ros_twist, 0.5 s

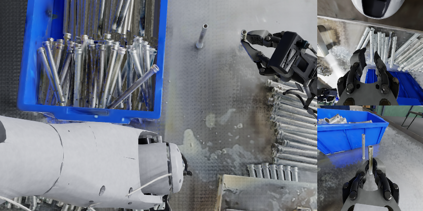R 534 -154 89, 43 88 -20, 90 -41 12, 10. L 230 7 53, -12 -4 -99, -17 98 -2, 21. Camera 248 -5 968, 16 1 -99, 9 -100 0

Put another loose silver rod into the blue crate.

right_twist: {linear: {x: 0.006, y: 0.008, z: -0.009}, angular: {x: 0.24, y: 0.11, z: -0.21}}
right_gripper: {position: 0.000}
left_twist: {linear: {x: 0.000, y: -0.001, z: -0.010}, angular: {x: 0.01, y: 0.04, z: 0.01}}
left_gripper: {position: 0.020}
